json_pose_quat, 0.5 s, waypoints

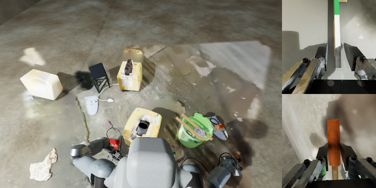R 227 -866 178, 30 -74 -60, 0 63 -78, 22. L 206 244 14, -33 -54 -78, -85 53 0, 30. Camera -57 26 1475, 62 3 -79, 4 -100 -1
{"right": {"position": [0.227, -0.866, 0.178], "rotation": [0.139, -0.065, 0.891, -0.427], "gripper": 0.022}, "left": {"position": [0.206, 0.244, 0.014], "rotation": [0.293, 0.455, -0.825, 0.164], "gripper": 0.030}}

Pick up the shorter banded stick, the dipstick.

{"right": {"position": [0.148, -0.874, 0.075], "rotation": [-0.008, -0.184, 0.928, -0.324], "gripper": 0.000}, "left": {"position": [0.204, 0.243, 0.013], "rotation": [0.294, 0.457, -0.824, 0.163], "gripper": 0.000}}
